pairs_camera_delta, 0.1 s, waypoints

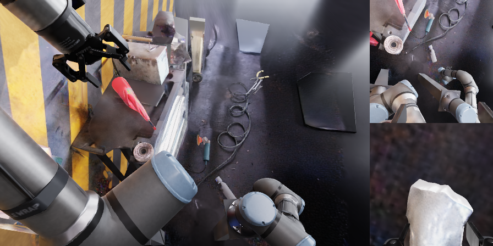R 595 767 1618, 2 56 83, 90 -37 23, 70. L -172 -112 469, 34 42 84, 90 -41 -16, 87. Camera 1850, -2 -57 -82

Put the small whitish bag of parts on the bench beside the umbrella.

R: position x=+0 y=-14 z=-19 rotation rx=-0.1 ry=+0.4 rz=+0.1 grip=-39 | L: position x=+0 y=+0 z=+1
